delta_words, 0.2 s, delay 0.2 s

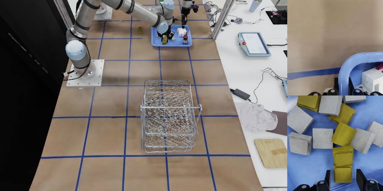R 169 958 1066, 1 100 -3, 93 -2 -37, 44. L 343 967 1249, -1 96 -26, -2 -26 -96, 16. Camera 988, -1 87 49, 100 1 0

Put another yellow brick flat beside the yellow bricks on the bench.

R left 1 down 12 near 1 tipaway 0 close 2 L right 0 close 16
